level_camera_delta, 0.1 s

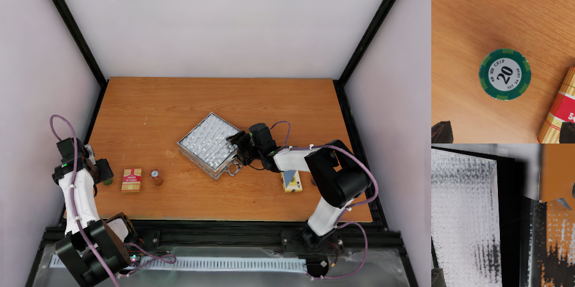R 60 865 516, -59 62 53, 44 79 -44, 68. L -411 817 373, -19 91 37, 88 -1 47, 58. Camera 934, -1 85 52, 100 1 0

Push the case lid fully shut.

R510495492508499505501 L500500500500500500501
